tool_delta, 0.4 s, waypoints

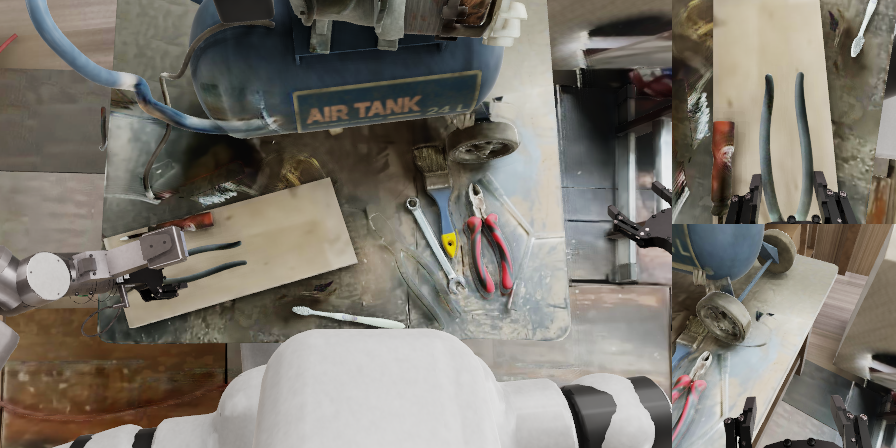R 445 940 204, -38 56 73, 89 0 46, 70. L -252 1012 112, 48 87 13, 26 0 -96, 49. Camera 1100, 0 98 18, 100 0 0

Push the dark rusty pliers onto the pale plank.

L495501510500500500457
